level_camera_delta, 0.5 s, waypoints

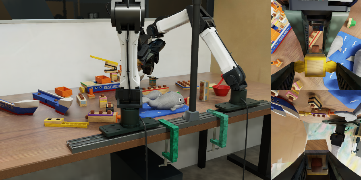R 18 194 1258, -52 42 -74, 85 27 -45, 31. L 9 171 1226, 13 71 69, 86 26 -44, 63. Camera 379, 0 24 97, 100 0 0

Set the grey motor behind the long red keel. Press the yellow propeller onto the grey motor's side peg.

R501505501500500498489 L501506500499499498516
